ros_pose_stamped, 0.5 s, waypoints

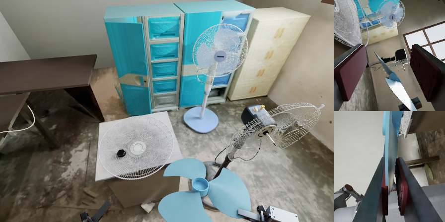R 218 -280 177, 35 93 -7, -17 -1 -99, 6. L 245 237 191, 81 -58 3, -20 -24 95, 43. Base. Camera 62 3 885, 71 0 -70, -1 -100 0
right_pose: {position: {x: 0.2183, y: -0.2796, z: 0.1773}, orientation: {x: -0.707, y: 0.187, z: -0.070, w: 0.679}}
right_gripper: {position: 0.0063}
left_pose: {position: {x: 0.2446, y: 0.2368, z: 0.1907}, orientation: {x: 0.661, y: 0.218, z: 0.426, w: 0.579}}
left_gripper: {position: 0.0431}
base: {forward: 0.0000, left: 0.0000, turn_left: 0.000}

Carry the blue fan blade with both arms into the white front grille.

right_pose: {position: {x: 0.2951, y: -0.1398, z: 0.1452}, orientation: {x: -0.610, y: 0.140, z: -0.227, w: 0.747}}
right_gripper: {position: 0.0000}
left_pose: {position: {x: 0.2155, y: 0.1435, z: 0.1922}, orientation: {x: 0.621, y: 0.284, z: 0.417, w: 0.599}}
left_gripper: {position: 0.0407}
base: {forward: 0.0000, left: 0.0000, turn_left: 0.001}
